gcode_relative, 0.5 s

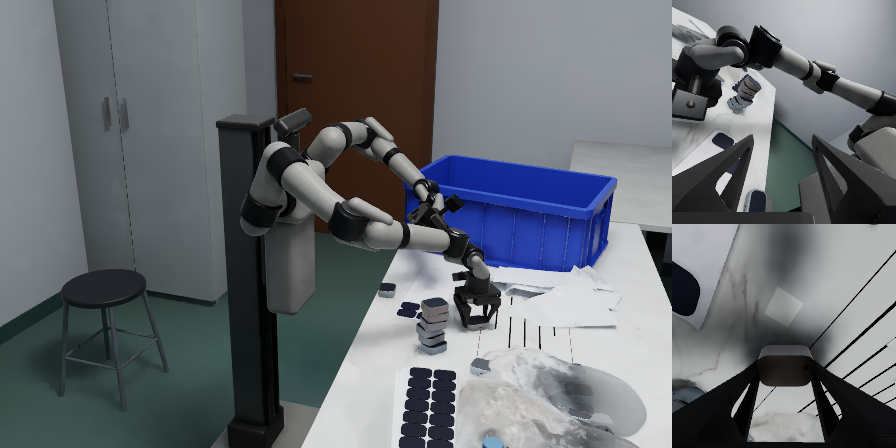R 560 -46 16, 0 0 -100, 81 59 1, 57. L 391 80 195, 1 -100 0, -70 -1 71, 71. Base. Camera 748 -1683 871, -31 89 -34, 94 33 0

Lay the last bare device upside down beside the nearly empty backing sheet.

T1 G91 G1 X-15.5 Y12.3 Z34.8 A5.4 B0.1 C1.5 S16.2
T2 G91 G1 X0.0 Y0.0 Z0.0 A0.0 B0.0 C0.0 S72.0
